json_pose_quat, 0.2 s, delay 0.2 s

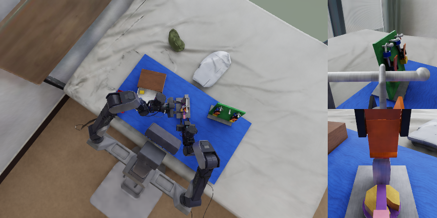R 367 -64 98, 65 45 -61, 57 -82 0, 37. L 400 -9 207, 53 -76 -37, -82 -57 0, 49. Camera 208 -14 1204, 13 9 -99, 55 -83 -1
{"right": {"position": [0.367, -0.064, 0.098], "rotation": [0.132, -0.857, -0.268, -0.420], "gripper": 0.037}, "left": {"position": [0.400, -0.009, 0.207], "rotation": [0.260, 0.731, -0.384, 0.500], "gripper": 0.049}}

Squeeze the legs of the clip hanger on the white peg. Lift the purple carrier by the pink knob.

{"right": {"position": [0.375, -0.059, 0.088], "rotation": [0.132, -0.858, -0.269, -0.417], "gripper": 0.036}, "left": {"position": [0.415, -0.032, 0.195], "rotation": [0.261, 0.734, -0.381, 0.498], "gripper": 0.050}}
